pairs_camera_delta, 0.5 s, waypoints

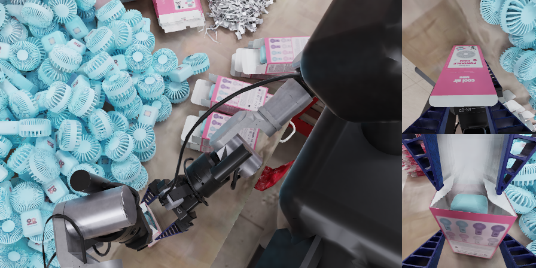R -128 221 1021, -74 65 14, -61 -75 26, 78. L -129 195 939, 11 26 96, -47 -84 28, 52. Camera 1113, 0 -32 -95

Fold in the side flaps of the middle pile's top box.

R: position x=+0 y=+0 z=+0 rotation rx=+0.1 ry=+0.1 rz=+0.0 grip=-41 | L: position x=+0 y=+0 z=+0 grip=-10
